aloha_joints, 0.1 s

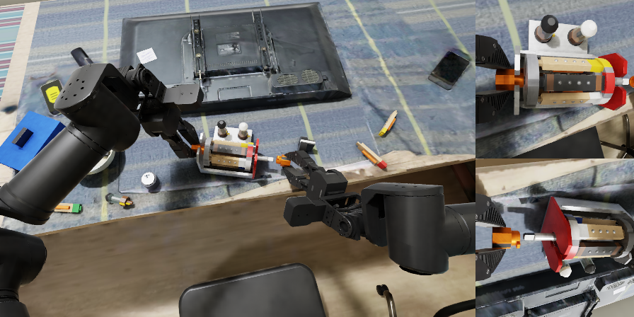R joints -54 -70 77 -154 -40 70 -23, 411 -151 58, 74 23 -63, 67 -22 71, 29. L joints -76 36 -74 -85 4 31 -87, 494 98 65, -12 -29 -95, -95 30 3, 29. Camera 184 30 691, 38 -7 -92, -17 -98 0
[-1.331, 0.627, -1.285, -1.489, 0.073, 0.544, -1.522, 0.27, -0.943, -1.214, 1.344, -2.694, -0.694, 1.214, -0.394, 0.27]

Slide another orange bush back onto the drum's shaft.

[-1.328, 0.628, -1.287, -1.488, 0.072, 0.546, -1.521, 0.00, -0.950, -1.216, 1.358, -2.691, -0.669, 1.203, -0.373, 0.00]
